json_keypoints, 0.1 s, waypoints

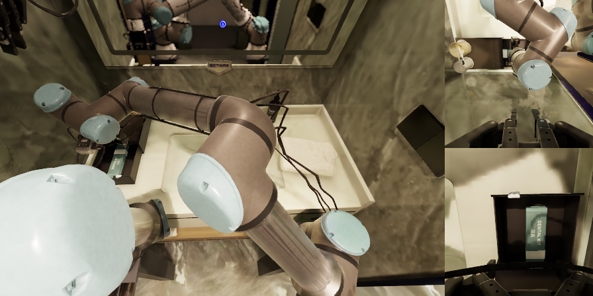R 363 398 142, 25 0 -97, 0 100 0, 88. L 319 418 551, 0 37 -93, -100 0 0, 24. Camera -113 4 751, 60 -5 -80, -5 -100 2
{"right": {"points": [333.9, 397.6, 258.1, 363.2, 344.0, 141.7, 363.3, 451.6, 141.9]}, "left": {"points": [319.5, 373.2, 662.2, 297.3, 417.8, 550.8, 341.5, 417.8, 550.8]}}

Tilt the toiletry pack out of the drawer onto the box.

{"right": {"points": [292.0, 429.6, 232.9, 322.3, 375.8, 116.8, 322.2, 483.4, 116.7]}, "left": {"points": [320.1, 373.7, 663.0, 297.4, 418.4, 551.7, 342.2, 418.5, 551.6]}}
